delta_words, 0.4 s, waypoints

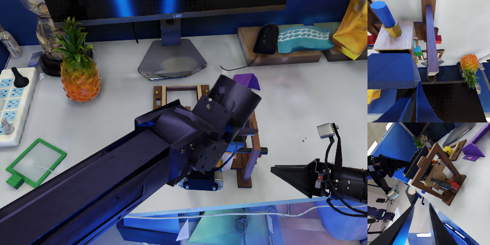R 180 484 253, -87 31 39, 48 73 49, 28. L 32 438 329, 2 71 70, -100 -1 4, 3. Camera 607, 0 80 61, 100 0 0

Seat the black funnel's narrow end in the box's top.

R right 0 open 1 L down 3 tipaway 1 tipright 2 close 3
